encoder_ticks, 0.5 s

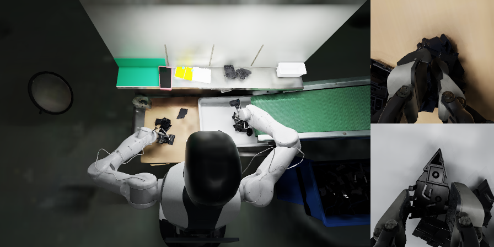R joints 13 -48 -47 -75 23 8 35, 503 -319 58, 25 8 -97, 27 -96 0, 41. L joints 56 -29 -30 -103 91 -44 -5, 334 198 55, 13 -51 -85, -92 25 -29, 0. Camera 47 56 1325, 30 1 -95, 1 -100 -1
2196,1506,1517,1194,2312,2143,2445,41,2688,1719,1704,872,3083,1551,1992,0

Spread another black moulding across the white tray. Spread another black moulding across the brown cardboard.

2128,1377,1560,1377,2353,2104,2467,0,2688,1719,1704,872,3083,1550,1992,0
